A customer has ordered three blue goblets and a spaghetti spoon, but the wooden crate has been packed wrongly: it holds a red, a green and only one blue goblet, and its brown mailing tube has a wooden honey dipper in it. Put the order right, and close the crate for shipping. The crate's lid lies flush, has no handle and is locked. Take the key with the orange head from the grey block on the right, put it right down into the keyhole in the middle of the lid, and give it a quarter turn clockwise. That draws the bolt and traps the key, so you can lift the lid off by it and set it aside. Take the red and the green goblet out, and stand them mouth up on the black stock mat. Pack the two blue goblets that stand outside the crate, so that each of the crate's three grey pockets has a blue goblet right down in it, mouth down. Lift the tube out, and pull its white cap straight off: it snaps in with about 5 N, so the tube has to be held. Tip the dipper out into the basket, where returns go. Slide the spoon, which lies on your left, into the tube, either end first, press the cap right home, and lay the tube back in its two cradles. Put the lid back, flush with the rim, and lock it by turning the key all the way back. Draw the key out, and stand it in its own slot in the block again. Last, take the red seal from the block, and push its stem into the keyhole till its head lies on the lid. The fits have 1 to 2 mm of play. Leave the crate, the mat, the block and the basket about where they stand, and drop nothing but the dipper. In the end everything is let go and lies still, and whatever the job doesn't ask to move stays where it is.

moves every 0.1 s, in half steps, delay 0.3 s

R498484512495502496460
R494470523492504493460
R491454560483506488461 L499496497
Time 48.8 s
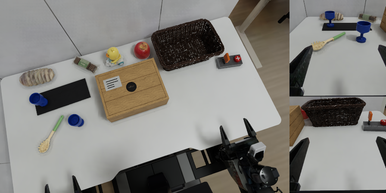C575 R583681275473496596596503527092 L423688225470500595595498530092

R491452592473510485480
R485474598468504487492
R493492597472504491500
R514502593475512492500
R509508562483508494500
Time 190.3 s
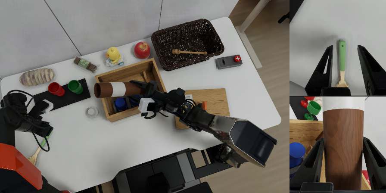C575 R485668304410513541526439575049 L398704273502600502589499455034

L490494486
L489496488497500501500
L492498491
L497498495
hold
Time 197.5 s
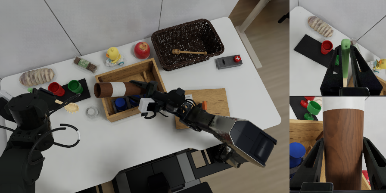C575 R485668304410513541526439575049 L418634293454547575565461565011

L524444485534492480490
L523442482535492478490
L522466484526494483490
L520488490518498489490
L515504494509500492490
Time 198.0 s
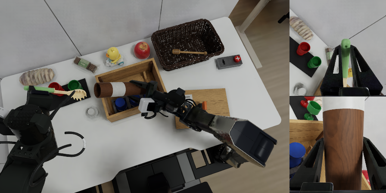C575 R485668304410513541526439575049 L424622290453533582549433556012

L509510497
L506510500
L507512498
L507512498
L503506497
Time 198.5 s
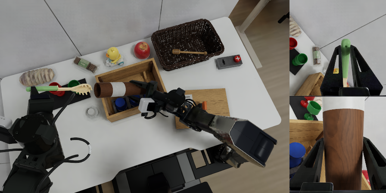C575 R485668304410513541526439575049 L427621289454529584544425550012

hold
hold
hold
L508506501
L516514503
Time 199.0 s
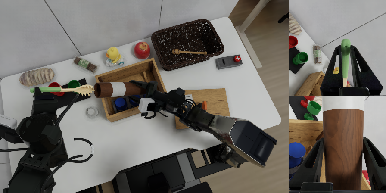C575 R485668304410513541526439575049 L428623289454529584544425550012

L525524508
L530526510
L532526511
L532526511
L534528511
L538532512
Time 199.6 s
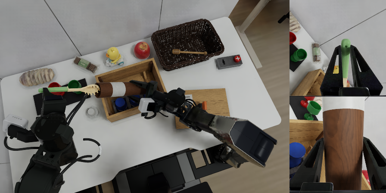C575 R485668304410513541526439575049 L433627290454528584543424549012

L547540516
L553544517
L557548519
L553546517
L540534513
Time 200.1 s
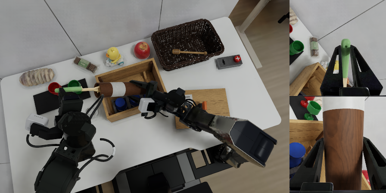C575 R485668304410513541526439575049 L442634293453527584543424549011

L532526511
L528524509
L528522509
L522520509
L518516508
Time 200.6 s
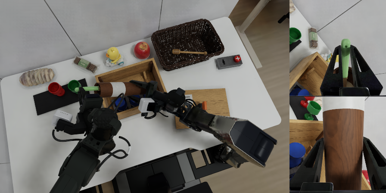C575 R485668304410513541526439575049 L451641295454528584543424549011

L513510504
L513510504
L513512504
L513512504
L513512504
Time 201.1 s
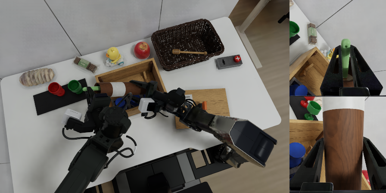C575 R485668304410513541526439575049 L455644297454528584544424549011

L509508503499500502535
L506504502499500502535
L502502501499500502527
L500502500499500502508
hold
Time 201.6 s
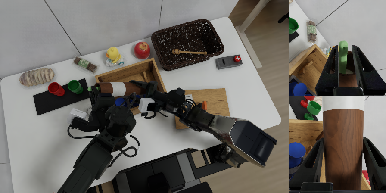C575 R485668304410513541526439575049 L457646297454528584544425549038

hold
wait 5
L489494490
L478488476
L463478458
L452466446
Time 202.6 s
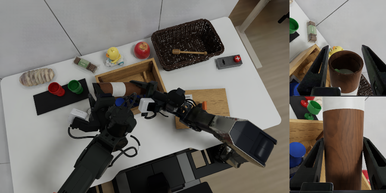C575 R485668304410513541525439575049 L457647297453528584545426550045

L454470449
L457484458493502502500
L459496465487506506500
L470520488482512511500
L484542510476516515500
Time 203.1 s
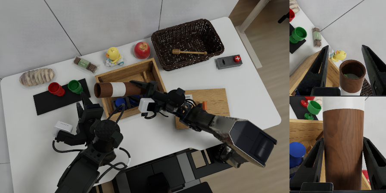C575 R485668304410513541525439575049 L449641287454528584546426549045

L487552519475518517500
L491556522474520517500
L489558520474520517500
L487556519476520515500
L489558515478520516500
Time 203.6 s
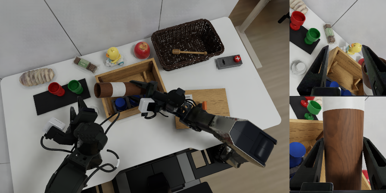C575 R485668304410513541525439575049 L445650288463539584564445554045

L487558515478522516500
L488560511476524515500
L486558510479524514500
L487558508479526514500
L485558506479528512500
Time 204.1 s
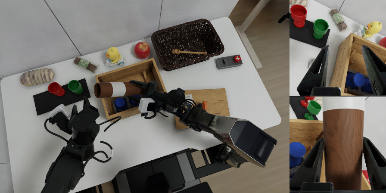C575 R485668304410513541525439575049 L444664292474551582582467546045

L487558502481528513500
L485556499484528511500
L487556496484530510500
L485554495486530510500
L486554491488530511500
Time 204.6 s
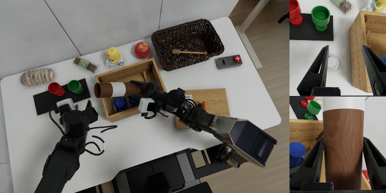C575 R485668304410513541525439575049 L443677293489562578596485525045

L489554490489530509500
L489550488491530508500
L489542488494528504500
L491530489495520503500
L492524491497516501500
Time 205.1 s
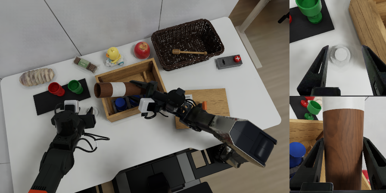C575 R485668304410513541525439575049 L441690291506569572600496496045

L496520492499516502500
L494520492497512501500
L494516492497510501500
L496514494500510500500
L496514492500512500500
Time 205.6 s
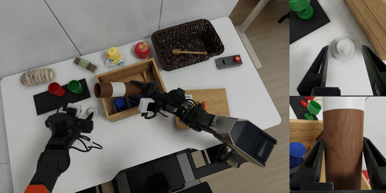C575 R485668304410513541525439575049 L441696288516571569598499479045

L496516492500512500500
L496510494500506500500
L497506497
hold
hold
